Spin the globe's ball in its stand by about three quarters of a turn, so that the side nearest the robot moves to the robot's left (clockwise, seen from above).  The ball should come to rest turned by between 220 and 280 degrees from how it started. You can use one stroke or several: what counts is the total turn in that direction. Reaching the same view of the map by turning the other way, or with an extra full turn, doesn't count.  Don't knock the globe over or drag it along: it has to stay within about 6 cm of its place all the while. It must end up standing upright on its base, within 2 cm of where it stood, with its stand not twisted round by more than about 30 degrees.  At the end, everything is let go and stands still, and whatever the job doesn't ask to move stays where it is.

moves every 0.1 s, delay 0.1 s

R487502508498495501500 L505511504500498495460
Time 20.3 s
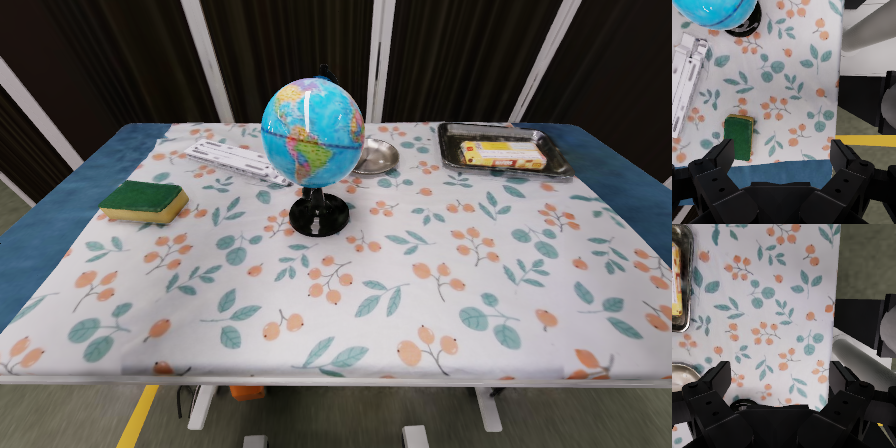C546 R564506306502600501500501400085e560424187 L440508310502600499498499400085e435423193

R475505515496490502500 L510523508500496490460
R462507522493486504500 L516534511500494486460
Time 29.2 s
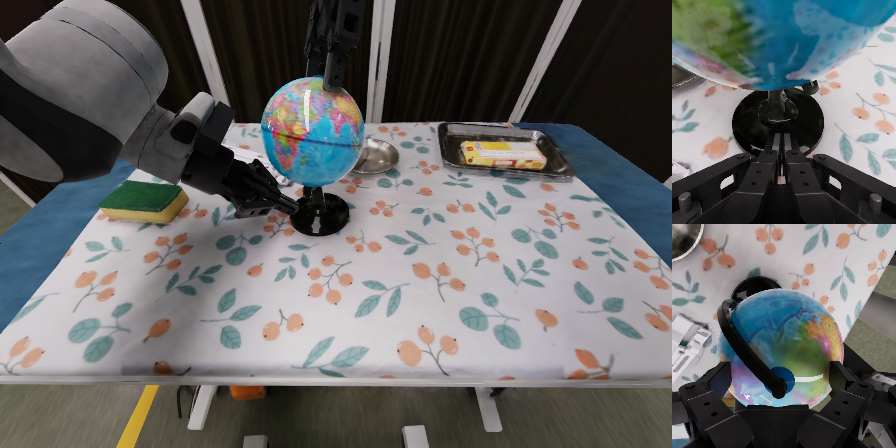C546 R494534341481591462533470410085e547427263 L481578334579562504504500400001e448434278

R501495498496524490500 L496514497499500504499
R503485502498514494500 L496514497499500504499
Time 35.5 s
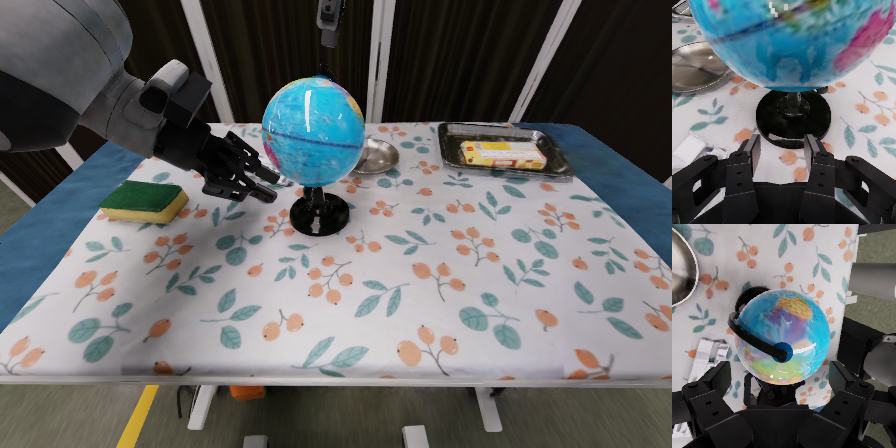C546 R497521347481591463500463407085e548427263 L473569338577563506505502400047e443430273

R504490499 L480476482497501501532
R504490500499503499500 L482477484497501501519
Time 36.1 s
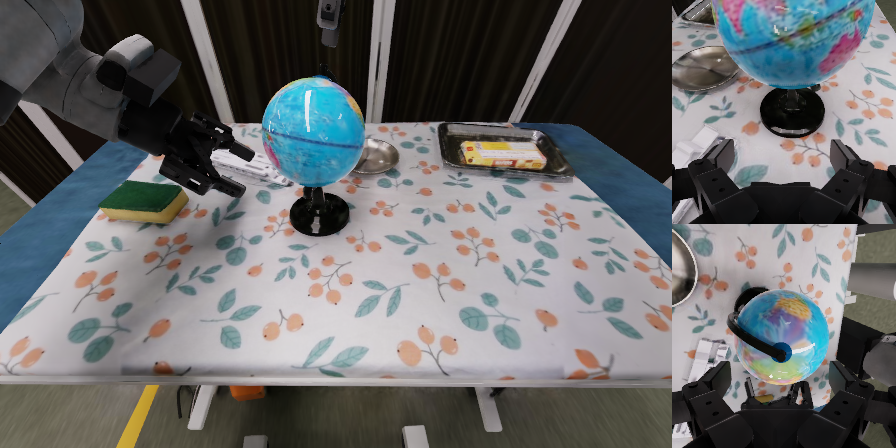C546 R497520347481591463499462407085e548427263 L466563338577563506506502400085e440427268

R503491500 L489484485497501502500
R502492500 L489484485497501502500
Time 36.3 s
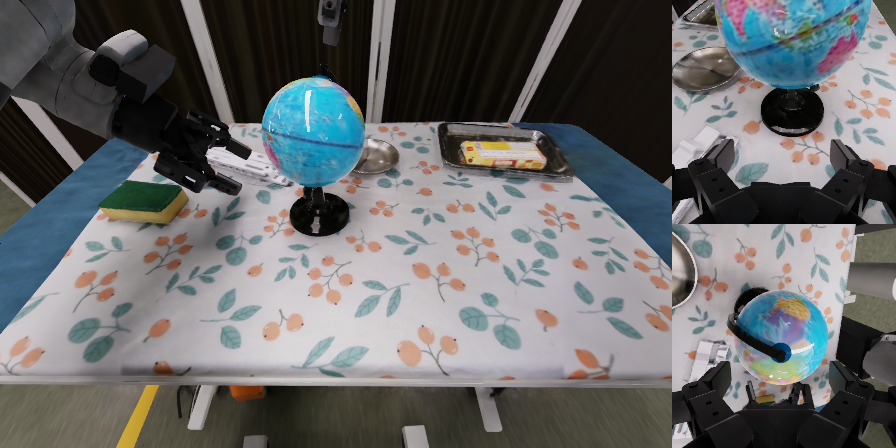C546 R497520347481591463499462408085e548427263 L465562338577563506505502400085e439426268

R502492499 L491485485497501501500
R502492499 L494487485497501501500
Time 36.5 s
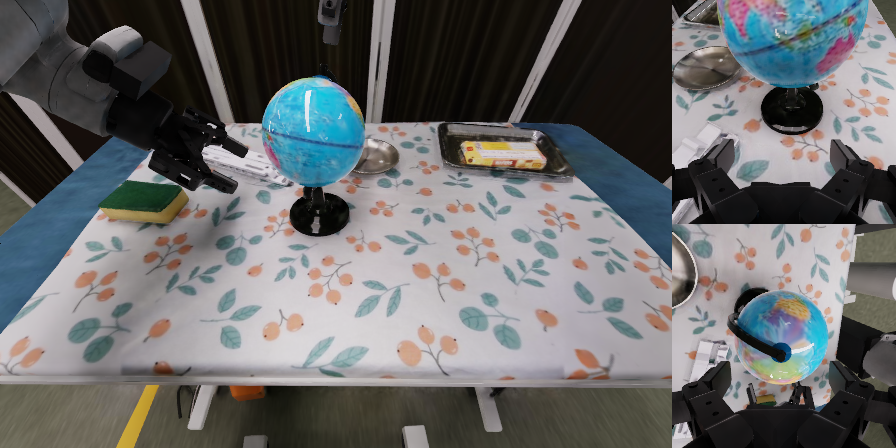C546 R497520347481591463499462408085e548427263 L464561338577563506505502400085e439426267

R502493499 L495489484497501501500
R502493499 L496491484497501501500
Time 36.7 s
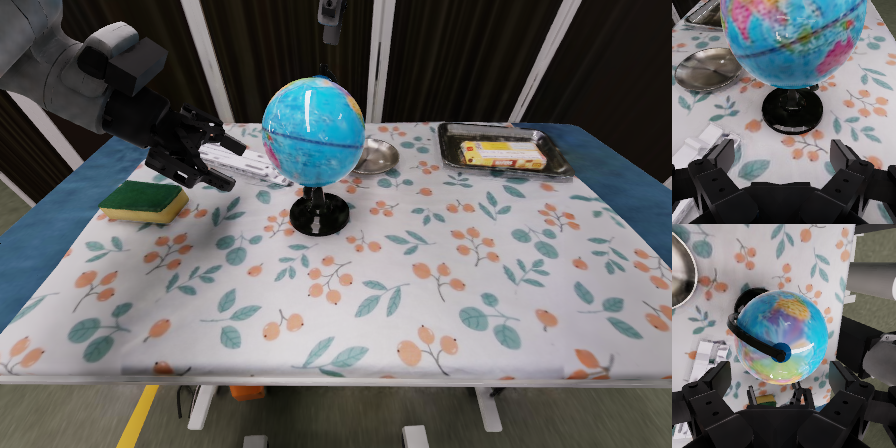C546 R497520347481591463499462408085e548427263 L463561338577563506506502400085e438425266

R502493500 L497491484497501501500
R502493500 L496491485497501502500
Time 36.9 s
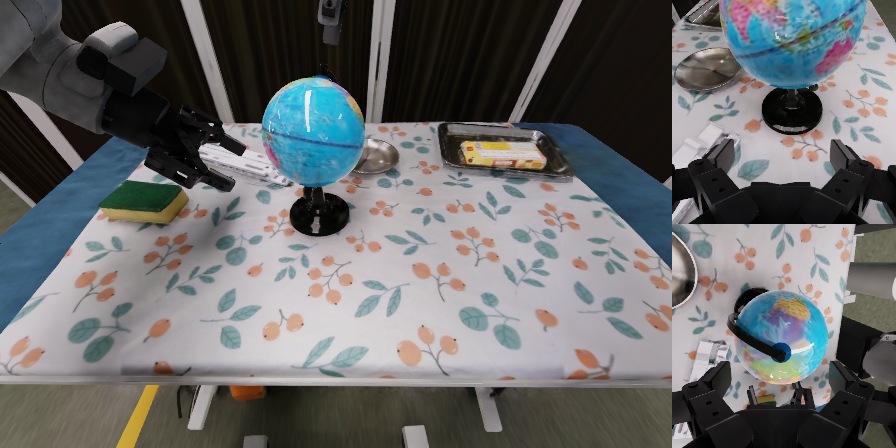C546 R497520347481591463499462408085e548427263 L463561337577563506506502400085e438425266

R502493499 L496491485497501502500
R502493499 L496491486497501502500
R502493499 L496491486497501502500
R502493499 L496491486497501502500
R502493499 L496491486497501502500
R501493499 L496491486497501502500
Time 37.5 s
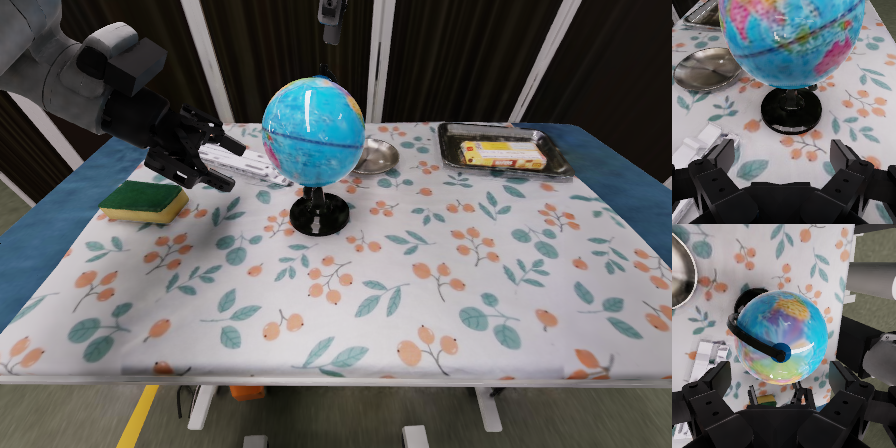C546 R497520347481591463498462408085e548427263 L463561337577563505505502400085e438425266

R501494499 L497491488
R500496499 L499493491
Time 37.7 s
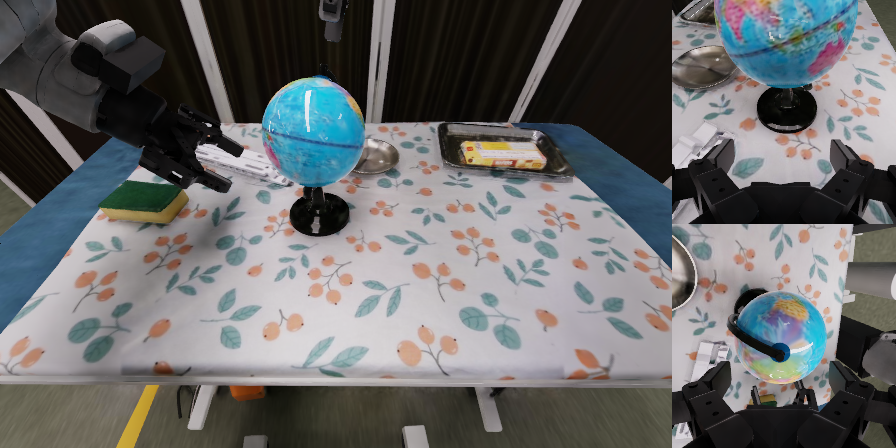C546 R498519347481591463498462408085e548426263 L463560336577564504505500400085e438425265

R500498499 L500496495
L501500498
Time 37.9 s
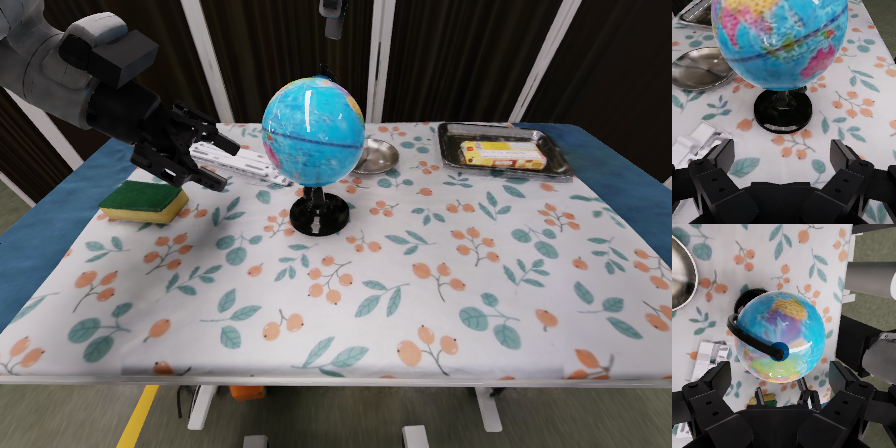C546 R498518347481591463497462408085e548426262 L462558334577564504505500400085e437423262

L501503501
L501505502
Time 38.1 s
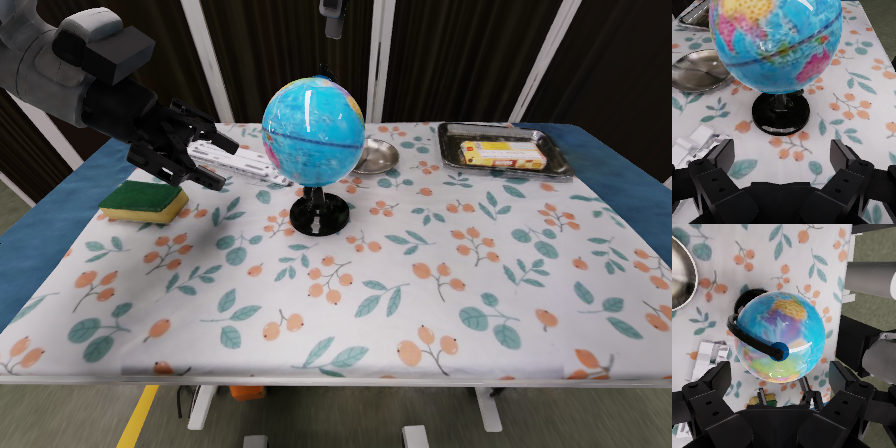C546 R498518347481591463497462408085e548426262 L462557333577563504505500400085e437423261

L500505503
L500505503
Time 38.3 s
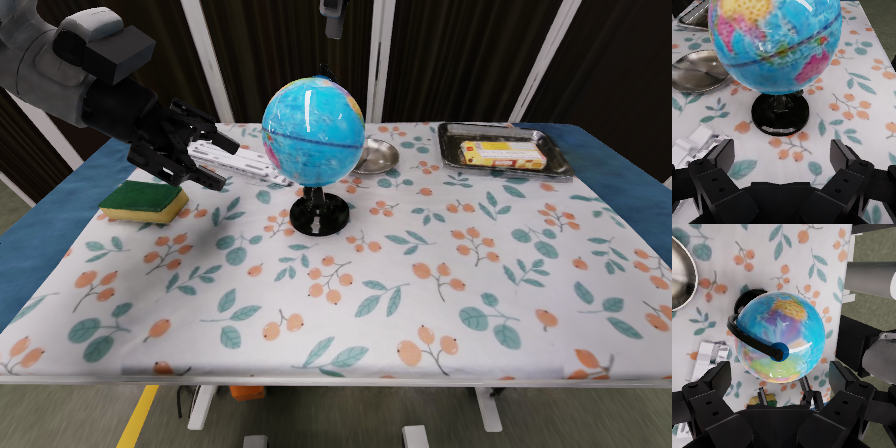C546 R498518347481591463497462408085e548426262 L462557333577564504505500400085e437423261

L499505503
L499505503
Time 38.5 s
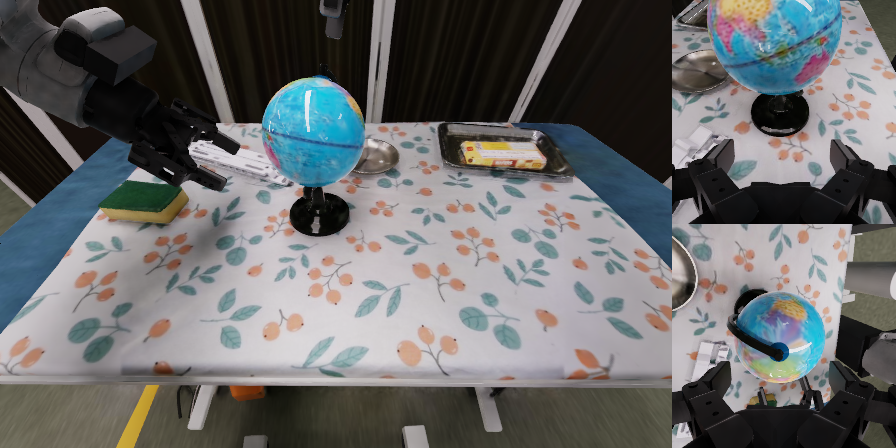C546 R498518347481591463497462408085e548426262 L463557333577564503505500400085e437423261

L499505503
L499505503
L499505502
L499504502
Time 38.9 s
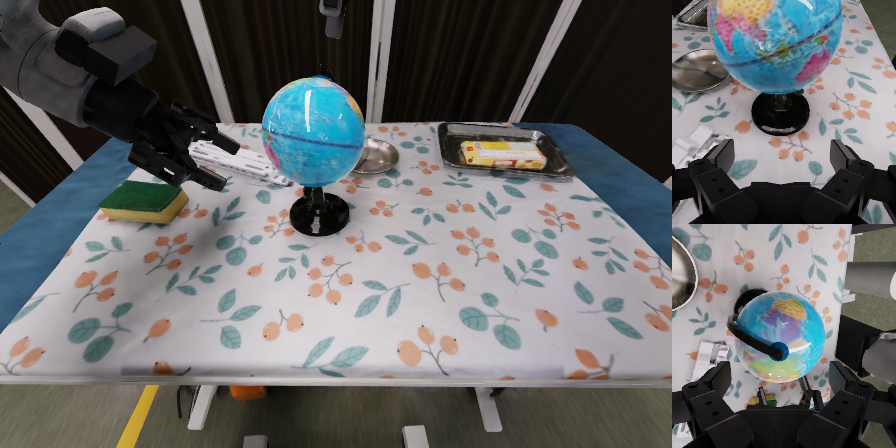C546 R498518347481591463497462408085e548426262 L463557333577564504505500400085e437423261

L499504502
L499504502
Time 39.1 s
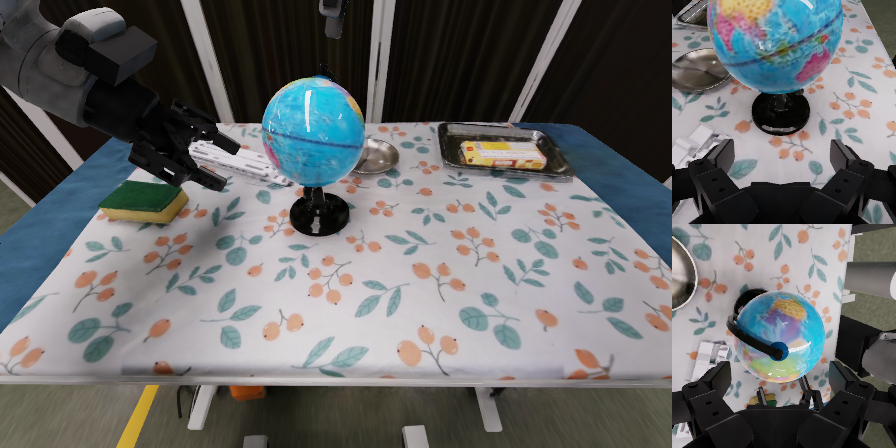C546 R498518347481591463497462408085e548426262 L463557333577564504505500400085e437423261

L499504502
L500504502
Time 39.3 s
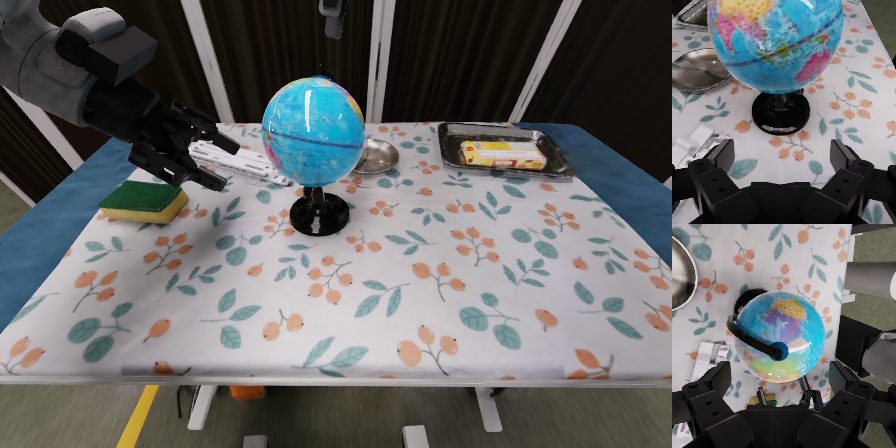C546 R498518347481591463497462408085e548426262 L463557333576564504505500400085e437423261

L500504502
L500504502
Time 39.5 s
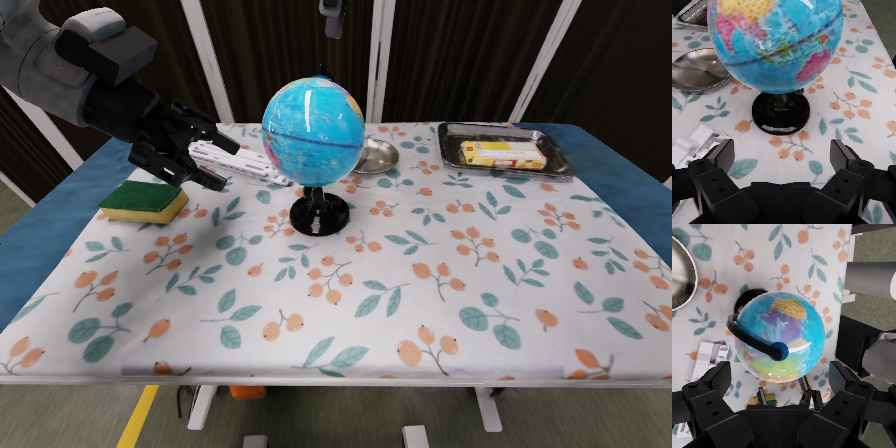C546 R498518347481591463497462408085e548426262 L463557333576564504505500400085e437423261

L499504502
L499504502
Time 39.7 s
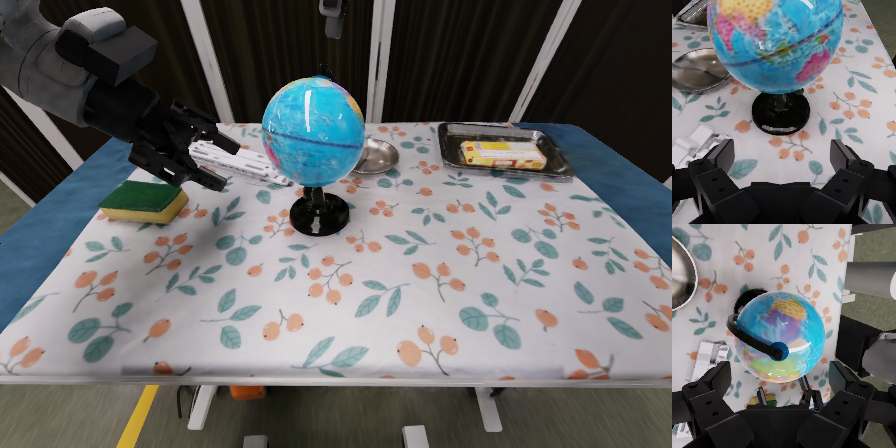C546 R498518347481591463497462408085e548426262 L463557333576564504505500400085e437423261

L499504502
L499503502
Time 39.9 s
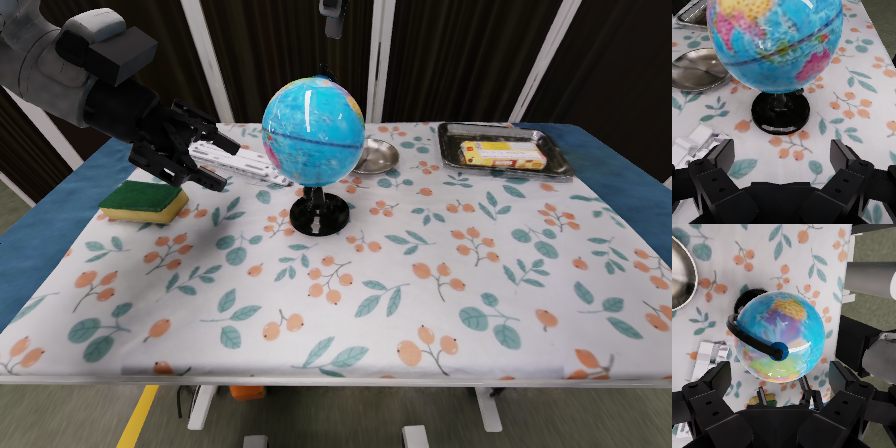C546 R498518347481591463497462408085e548426262 L463558333576564503505500400085e437423261

L500503502
L500503503
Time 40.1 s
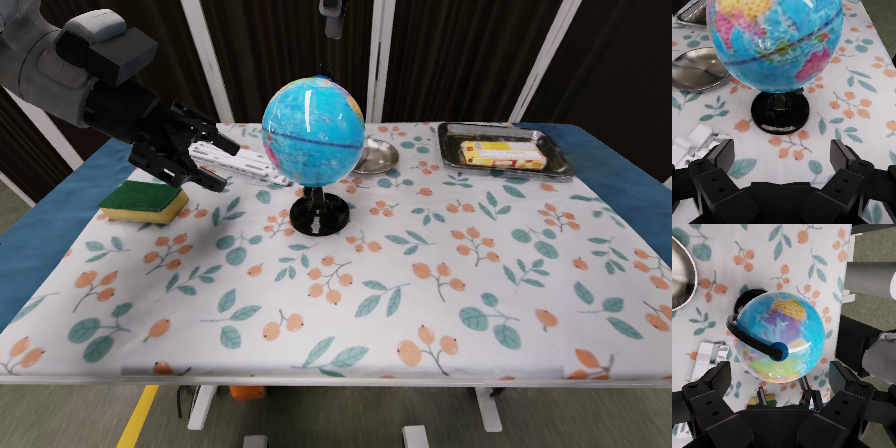C546 R498518347481591463497462408085e548426262 L462558333576564503505500400085e437423261

done
